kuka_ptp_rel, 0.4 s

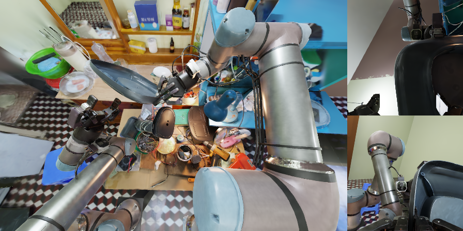R joints 88 -57 44 -5 -37 0, 501 67 471, -54 82 -20, 77 58 27, 8. L joints 85 -78 124 -261 -123 -98, 483 210 517, 64 -59 49, 49 -17 -86, 88. Camera 305 -13 790, 41 3 -91, 3 -100 -2

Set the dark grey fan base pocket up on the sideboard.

R: PTP_REL {A1 -0.04, A2 -0.13, A3 0.14, A4 -0.02, A5 -0.03, A6 -0.01}
R: GRIP(0.0)
L: PTP_REL {A1 -0.46, A2 0.08, A3 -0.33, A4 0.21, A5 0.38, A6 0.16}
